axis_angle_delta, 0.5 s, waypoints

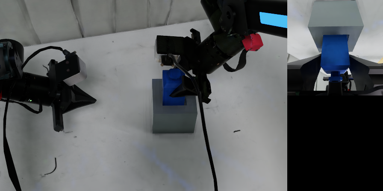R 427 -86 115, 9 56 -82, -98 19 2, 46. L 446 89 81, -1 -84 -54, 100 0 -1, 0. Camera -47 72 776, 57 -11 -82, -19 -98 0

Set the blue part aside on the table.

right position: 3.0 0.4 0.9; rotation: 0.02 -0.03 -1.00 3.5; gripper: 0.0
